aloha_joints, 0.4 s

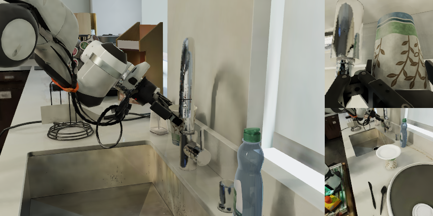R joints 37 49 10 -68 -70 123 101, 707 478 122, 75 -26 -61, 34 94 1, 78. Camera 337 -516 416, 29 93 -24, 95 -30 0
[0.654, 0.859, 0.180, -1.185, -1.227, 2.141, 1.758, 0.88]

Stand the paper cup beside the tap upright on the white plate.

[0.650, 0.861, 0.188, -1.184, -1.220, 2.124, 1.745, 0.89]
